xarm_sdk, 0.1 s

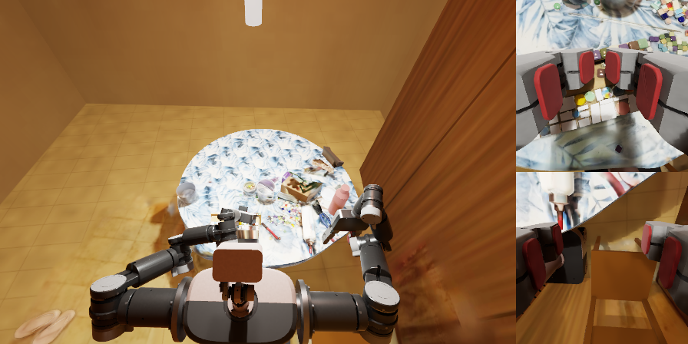R 340 -415 169, 1 3 -100, 1 -100 -3, 105. L 485 21 135, 49 -13 -86, -28 -96 -1, 19. Camera -126 -46 1246, 63 1 -77, 2 -100 0
right.set_servo_cartesian([340.2, -415.1, 169.1, -178.1, -0.5, 0.3])
right.set_gripper_position(843)
left.set_servo_cartesian([485.3, 20.5, 134.8, -179.5, -30.3, -16.3])
left.set_gripper_position(156)

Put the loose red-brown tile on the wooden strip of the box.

right.set_gripper_position(850)
left.set_servo_cartesian([483.0, 18.1, 135.3, -179.8, -30.1, -16.4])
left.set_gripper_position(164)
